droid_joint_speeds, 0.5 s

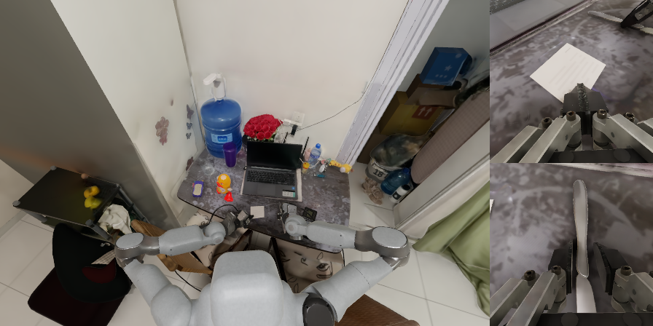R joints -128 -29 75 122 128 -5 49, 512 -233 11, 60 0 -80, 0 -100 0, 24. L joints -16 -43 72 -117 -84 15 -22, 491 -56 29, 53 -63 -57, -77 -64 0, 0. Camera -66 -2 1130, 66 -2 -75, -4 -100 -1

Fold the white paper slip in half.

[0.00, 0.00, 0.00, 0.00, 0.00, 0.01, 0.00, 0.71, 0.00, 0.00, 0.00, 0.00, 0.00, 0.00, 0.00, 1.00]
